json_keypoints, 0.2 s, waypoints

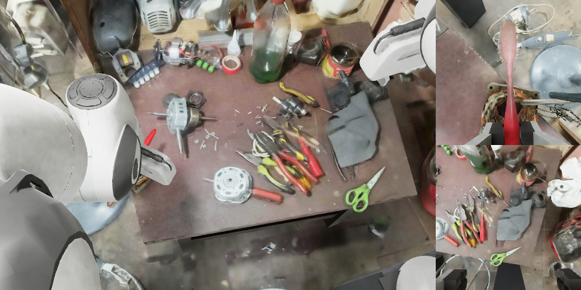R 329 -311 305, -1 -1 -100, 0 -100 1, 78. L 431 161 72, 0 0 -100, 73 69 1, 12. Camera 91 100 819, 39 -14 -91, -35 -94 0
{"right": {"points": [330.1, -310.6, 425.3, 329.3, -262.5, 304.9, 328.9, -360.5, 305.7]}, "left": {"points": [430.2, 160.2, 191.6, 442.3, 171.5, 71.7, 419.2, 149.7, 71.5]}}

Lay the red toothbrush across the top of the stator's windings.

{"left": {"points": [432.2, 161.0, 189.2, 439.3, 167.9, 69.2, 424.8, 154.1, 69.2]}}
